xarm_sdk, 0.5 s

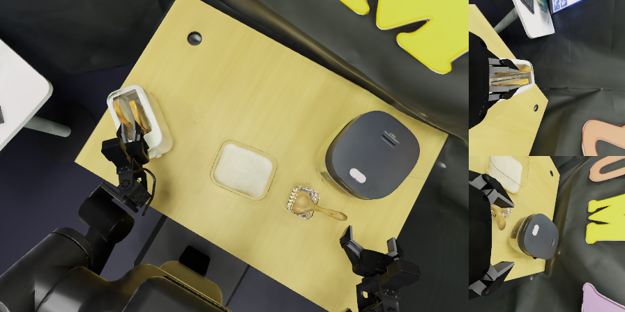R 362 -337 293, 80 20 -57, 25 -97 1, 107. L 274 380 237, 63 64 -43, 70 -71 -3, 27. Camera 297 39 1029, 7 4 -100, 50 -87 0
right.set_servo_cartesian([362.4, -337.5, 292.8, 178.9, -55.2, 15.6])
right.set_gripper_position(850)
left.set_servo_cartesian([274.0, 380.4, 237.1, -175.8, -64.5, 40.9])
left.set_gripper_position(218)

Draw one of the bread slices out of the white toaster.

left.set_servo_cartesian([264.7, 335.6, 211.5, -180.3, -62.2, 52.4])
left.set_gripper_position(207)
